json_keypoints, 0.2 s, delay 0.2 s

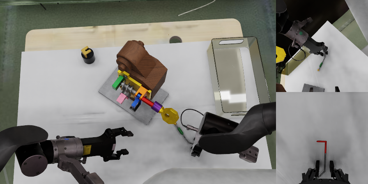R 256 -123 16, 1 1 -100, -92 38 -1, 23. L 246 97 129, 16 -84 -52, -74 25 -62, 52. Camera 112 64 964, 32 -1 -95, -3 -100 0
{"right": {"points": [254.4, -125.1, 136.1, 275.8, -131.8, 16.2, 235.7, -115.2, 16.0]}, "left": {"points": [226.9, 197.3, 192.0, 219.1, 106.0, 106.5, 272.7, 87.9, 151.5]}}

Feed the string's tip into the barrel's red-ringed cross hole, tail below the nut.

{"right": {"points": [253.1, -124.9, 131.1, 274.9, -131.8, 11.2, 233.9, -114.9, 11.0]}, "left": {"points": [226.9, 197.4, 191.9, 218.8, 106.1, 106.3, 273.0, 87.9, 151.7]}}
